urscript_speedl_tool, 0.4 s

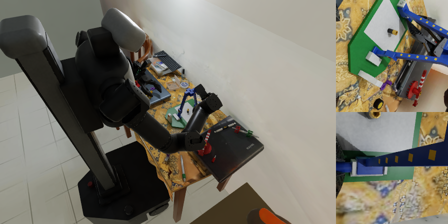R 222 938 864, -7 83 55, 83 -26 50, 15. L -68 877 941, 65 41 -64, -55 -33 -77, 92. Camera 959, 0 74 67, 100 0 0

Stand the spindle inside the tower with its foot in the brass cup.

speedl(in_tool([0.008, 0.002, -0.004, -0.01, 0.00, 0.00]), a=5) # right
rq_move(174) # right
speedl(in_tool([0.000, 0.000, 0.000, 0.00, 0.00, 0.00]), a=5) # left
rq_move(0) # left
